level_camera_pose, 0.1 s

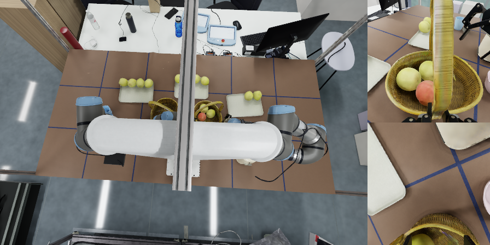R 305 1457 436, -6 94 32, -44 27 -86, 86. L 85 1459 482, 68 70 20, 35 -7 -94, 22. Camera 1587, 0 96 29, 100 0 0
R576864359494594532456527414086 L521865371568570520535493406022

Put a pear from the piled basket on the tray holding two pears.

R562870376500595531473530409087 L521865371568570520535493406000
